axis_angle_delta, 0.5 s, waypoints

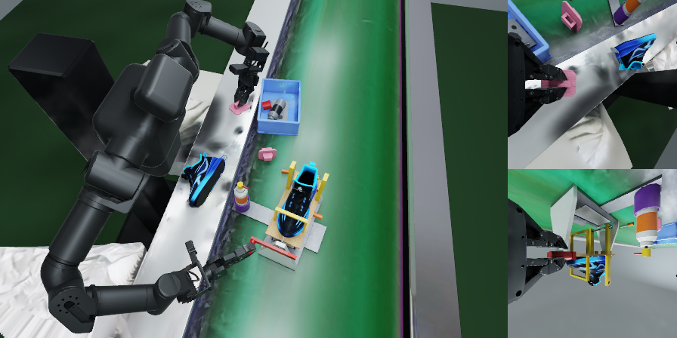R 354 -215 171, 72 69 0, -1 0 100, 20. L 127 452 123, -29 -41 -86, -82 57 0, 16. Camera 441 -513 1197, -13 50 -86, 97 24 -1

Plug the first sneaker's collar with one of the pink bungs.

right position: 0.0 0.0 0.0; gripper: 0.0
left position: 14.3 -8.3 10.9; rotation: -0.03 -0.14 0.99 9.1; gripper: 0.0
